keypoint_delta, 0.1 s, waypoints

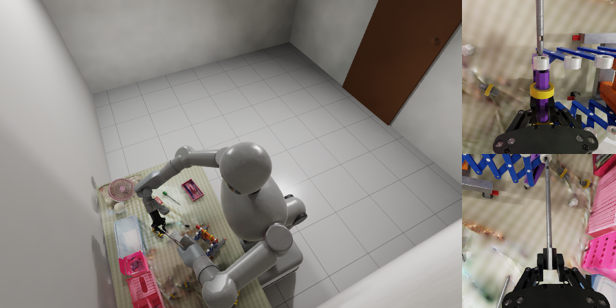R -409 1467 567, 37 68 -63, -56 -37 -74, 18. L -221 1469 424, -10 99 8, 60 0 80, 15. Camera 1615, 0 79 61, 100 0 0

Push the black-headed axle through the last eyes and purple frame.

R501500500489494487509507513 L499503500494501486512501510
